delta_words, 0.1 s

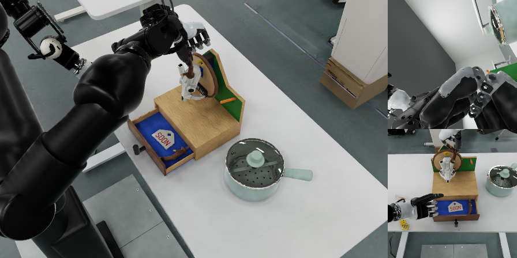R -11 698 740, -14 99 -3, 18 5 98, 12, tips -66 138 177, -68 167 194, -65 125 143, -84 131 130, -103 137 119. L -171 775 691, 90 -17 -41, 31 90 31, 24, tips 38 115 195, 41 172 209, 45 124 154, 66 127 145, 87 134 139. Camera 998, 0 81 59, 100 0 0

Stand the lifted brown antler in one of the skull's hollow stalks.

R right 0 open 16t500500500i500500500 L open 7t500500500i500499500
